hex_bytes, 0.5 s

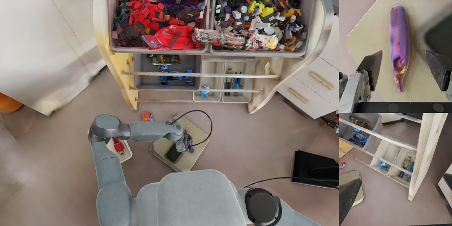R 607 763 246, -44 59 68, 84 -1 54, 101. L 111 1326 206, 32 95 -5, -92 29 -25, 55. Camera 1452, 0 96 29, 100 0 0

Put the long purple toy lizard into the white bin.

8008008008008008000008117BA82C800800800763
